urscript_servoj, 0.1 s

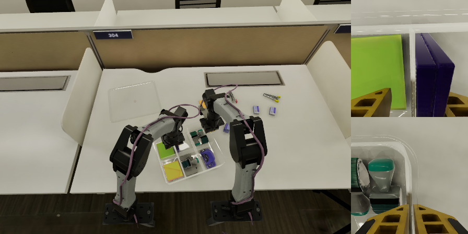R joints 11 116 87 -62 -1 -7, 365 -151 59, -3 2 -100, 31 -95 -3, 4. L joints -32 114 77 -53 2 -50, 301 34 32, -1 -2 -100, 31 -95 2, 35. Camera -91 14 915, 54 1 -84, -2 -100 -2
servoj([0.1999, 2.0300, 1.5181, -1.0832, -0.0253, -0.1156]) # right
rq_move(244) # right
servoj([-0.5602, 1.9893, 1.3489, -0.9322, 0.0276, -0.8769]) # left
rq_move(161) # left

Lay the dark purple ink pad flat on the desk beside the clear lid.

servoj([0.1901, 2.0799, 1.4881, -1.0763, 0.0423, -0.1130]) # right
rq_move(255) # right
servoj([-0.5297, 1.9327, 1.3357, -1.0358, -0.0066, -0.8583]) # left
rq_move(194) # left
